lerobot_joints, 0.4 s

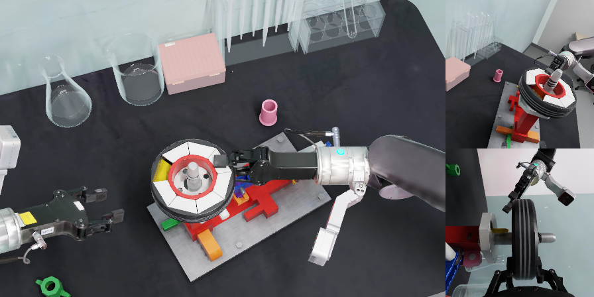R joints 63 44 -91 -74 -37 -36 -35, 477 -5 209, 21 98 2, 0 -2 100, 30. L joints -55 62 67 -81 -65 21 -56, 464 178 190, 21 -87 -45, -85 -39 35, 46. Camera 93 86 1089, 42 -10 -90, -23 -97 0
{"right_j1.pos": 62.7, "right_j2.pos": 43.9, "right_j3.pos": -91.3, "right_j4.pos": -74.5, "right_j5.pos": -37.1, "right_j6.pos": -36.3, "right_j7.pos": -35.0, "right_grip.pos": 43, "left_j1.pos": -55.5, "left_j2.pos": 62.4, "left_j3.pos": 66.6, "left_j4.pos": -81.2, "left_j5.pos": -64.6, "left_j6.pos": 21.1, "left_j7.pos": -55.9, "left_grip.pos": 66}

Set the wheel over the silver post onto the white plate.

{"right_j1.pos": 62.4, "right_j2.pos": 44.3, "right_j3.pos": -91.5, "right_j4.pos": -75.2, "right_j5.pos": -36.5, "right_j6.pos": -35.6, "right_j7.pos": -34.6, "right_grip.pos": 0, "left_j1.pos": -55.5, "left_j2.pos": 62.4, "left_j3.pos": 66.6, "left_j4.pos": -81.2, "left_j5.pos": -64.6, "left_j6.pos": 21.1, "left_j7.pos": -55.9, "left_grip.pos": 65}
